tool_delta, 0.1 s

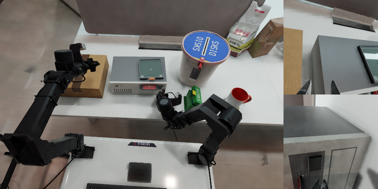R 113 785 513, -8 34 94, 3 94 -34, 0. L -228 599 564, 36 50 79, 91 -36 -19, 23. Camera 864, 1 84 54, 100 -1 0

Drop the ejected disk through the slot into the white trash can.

R494498474514508501500 L500500500500500500501
